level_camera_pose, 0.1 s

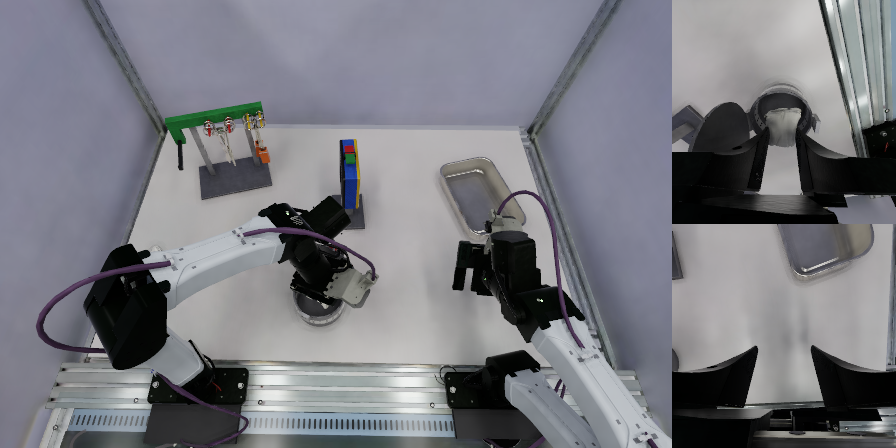R 301 751 329, 5 71 71, 100 0 -8, 84. L -39 749 293, 35 92 -17, -48 3 -87, 37. Camera 854, -1 85 52, 100 1 0
R575688332505571571600500492084 L490687323535592483452503413037

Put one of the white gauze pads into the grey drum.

L492695325537592486455505411026
